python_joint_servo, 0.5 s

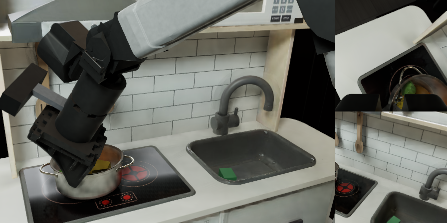R joints 33 114 83 -27 -6 -28, 389 253 54, 38 37 -85, 85 -49 16, 5. Camera -120 342 384, 83 -40 -38, -42 -91 4
arm.servo_j([0.583, 1.991, 1.446, -0.474, -0.102, -0.482])
arm.gripper.move(0.005)

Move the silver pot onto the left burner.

arm.servo_j([0.598, 2.029, 1.436, -0.335, -0.086, -0.469])
arm.gripper.move(0.000)
